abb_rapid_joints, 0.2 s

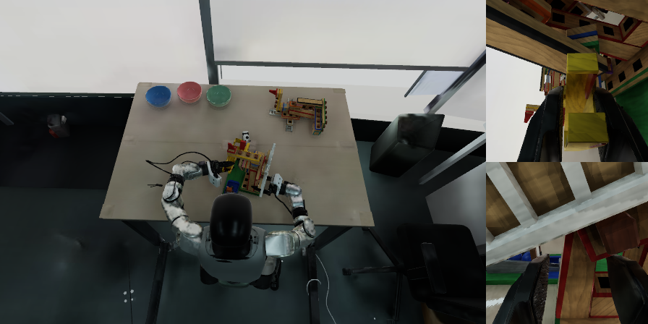R joints -28 -38 25 26 46 -17 68, 297 -71 92, 24 97 0, 97 -24 0, 44. L joints -68 45 -66 55 16 -70 7, 350 31 128, 28 -95 -14, -29 6 -96, 19. Camera -180 -18 1139, 48 0 -88, 4 -100 2
T_ROB_R: MoveAbsJ [-28.0,-38.0,24.9,26.0,45.5,-17.5,68.1], vmax, fine, tool0;
T_ROB_R: g_MoveTo 44.3;
T_ROB_L: MoveAbsJ [-67.7,45.1,-65.7,55.3,16.2,-69.7,7.0], vmax, fine, tool0;
T_ROB_L: g_MoveTo 19.5;

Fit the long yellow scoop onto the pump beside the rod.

T_ROB_R: MoveAbsJ [-28.3,-37.8,25.1,25.6,45.3,-17.0,67.5], vmax, fine, tool0;
T_ROB_R: g_MoveTo 41.5;
T_ROB_L: g_MoveTo 0.0;
